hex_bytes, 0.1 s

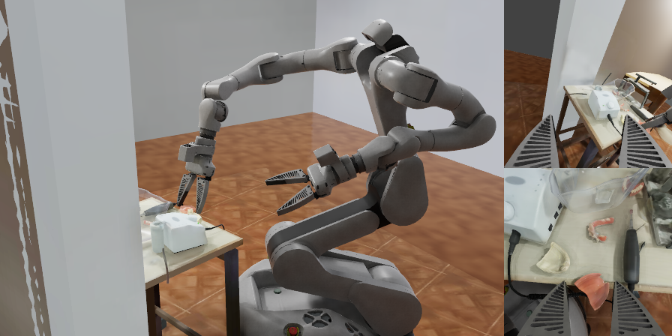R -212 801 1815, -24 93 -29, -77 0 64, 81. L 64 650 1541, -93 36 -10, -22 -31 92, 119. Camera 829, 0 34 94, 100 0 0

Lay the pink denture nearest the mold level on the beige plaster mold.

80E7FD8018008008004EA800800800800800800031
